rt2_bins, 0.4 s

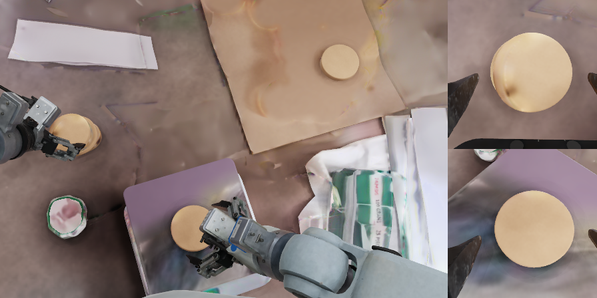R 261 84 147, 23 60 -76, 94 -35 0, 101. L 444 386 82, 42 -23 -88, -48 -87 0, 101. Camera 99 24 1192, 29 3 -96, 10 -99 0

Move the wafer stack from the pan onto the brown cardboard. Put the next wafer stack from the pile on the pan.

0 131 135 118 128 128 128 1 133 125 117 128 128 128 0
